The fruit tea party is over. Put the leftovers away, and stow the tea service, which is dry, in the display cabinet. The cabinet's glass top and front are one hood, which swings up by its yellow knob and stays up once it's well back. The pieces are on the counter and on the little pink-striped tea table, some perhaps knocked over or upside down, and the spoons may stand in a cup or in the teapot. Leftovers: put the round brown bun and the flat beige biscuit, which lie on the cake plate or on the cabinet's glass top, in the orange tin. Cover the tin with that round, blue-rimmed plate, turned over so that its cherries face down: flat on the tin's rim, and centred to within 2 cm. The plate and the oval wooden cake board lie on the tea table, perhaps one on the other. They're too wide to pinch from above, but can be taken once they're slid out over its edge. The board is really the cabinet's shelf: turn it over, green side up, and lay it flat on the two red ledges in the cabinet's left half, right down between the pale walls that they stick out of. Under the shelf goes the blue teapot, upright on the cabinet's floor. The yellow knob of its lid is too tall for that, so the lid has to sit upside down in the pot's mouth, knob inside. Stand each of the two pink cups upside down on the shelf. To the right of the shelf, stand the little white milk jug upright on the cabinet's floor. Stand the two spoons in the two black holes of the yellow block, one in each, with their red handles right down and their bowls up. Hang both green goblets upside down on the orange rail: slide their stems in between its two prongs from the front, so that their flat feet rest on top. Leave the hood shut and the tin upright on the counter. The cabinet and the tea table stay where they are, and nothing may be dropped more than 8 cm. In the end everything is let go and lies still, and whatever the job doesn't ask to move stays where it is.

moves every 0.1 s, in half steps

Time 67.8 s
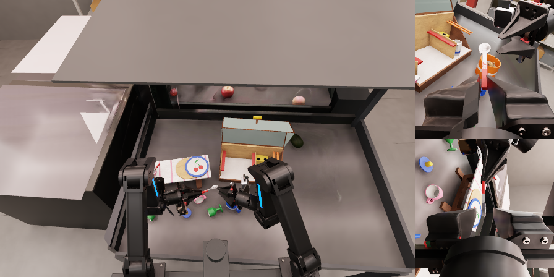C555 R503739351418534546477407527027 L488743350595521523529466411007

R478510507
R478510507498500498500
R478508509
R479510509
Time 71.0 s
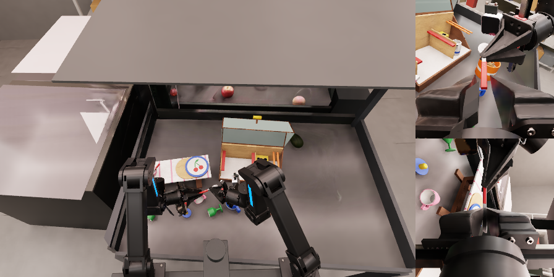C555 R495743354418535545476407528005 L487743350595521523529466411018

R508500506 L478496495
R515502515 L470494492
R531508528502500496495 L464494490
R538512532504498492495 L461494486
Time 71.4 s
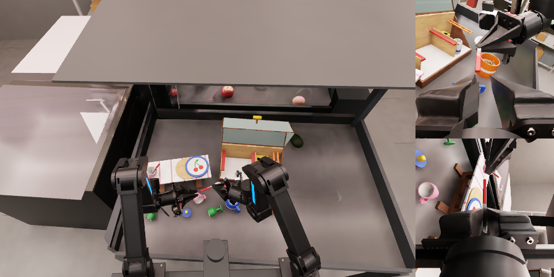C555 R499743359419535547475407527005 L482742349595521523529466411018

R550512539507494486495 L466494490502502504500
R554512541509492482495 L474496493502500508500
R550508539511492483495 L480498495502500508500
R550510537513492479495 L474502503503498514500
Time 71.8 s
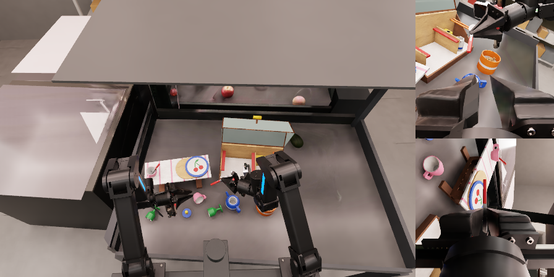C555 R509745367422541547466409522005 L477741347594524524531467411018

R552508537515490473495 L463502512505496520500
R546506532515490477495 L465502512505496520500
R546508530515490475495 L455504522503496524500
R548508533516488471495 L442506533503496528500
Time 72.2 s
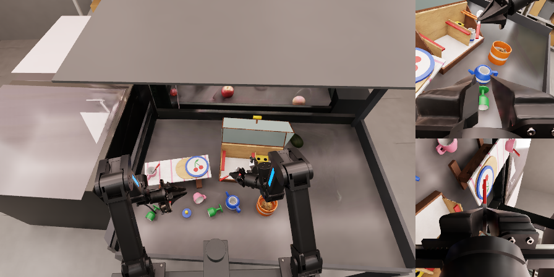C555 R519746374426548548451414511005 L469740352590535527537474411018

R539504528513492477495 L454504528503498522500
R535504524513492477495 L453506526499500522500
R539508526515490475495 L446506533499502522500
R538504530515492477495 L450506531501502520500
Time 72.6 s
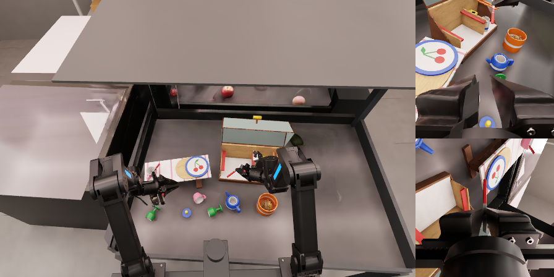C555 R526747380431554549439421501005 L460740359584545529540482410018

R538504530515492475495 L448508529499502520512
R538504530517492473495 L444512535497502522512
R535502528515494477495 L454510532497504520507
R539504528515494475495 L452512530495504520500
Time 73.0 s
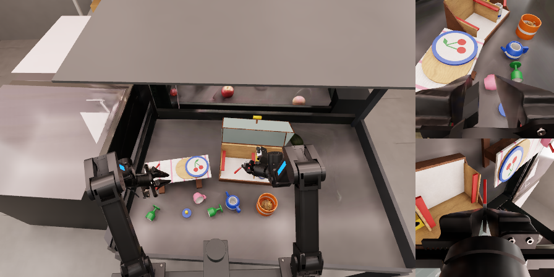C555 R533748385438559552428431491005 L451741366579555528541487410029

R540504532518492471495 L446512535495504520500
R535502528515492475495 L452512530497504518500
R534504530515492475495 L454514530495506518500
R538506534517490473495 L448516537493508522500
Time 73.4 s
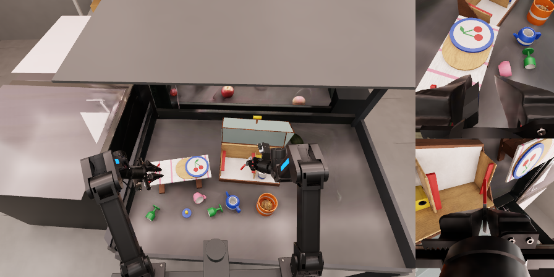C555 R540748391445562555419445481005 L441742374573563526541491409029

R535506528515494475495 L456512530495506518500
R539510528515492473495 L456514530495508520500
R540512536518490469495 L450520535493510522500
R531508528513494477495 L463516524493508518500
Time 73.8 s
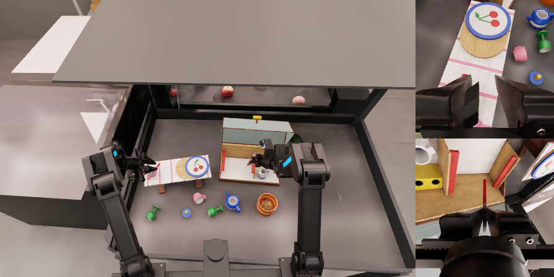C555 R547749397453565560412462472005 L434743382566571522537495407029

R533512528513494475495 L471516516491510516500
R534516536518490471495 L469520522491512518500
R545522548522490467495 L471522522493514522500
R545524550522492467495 L477522513491512520500
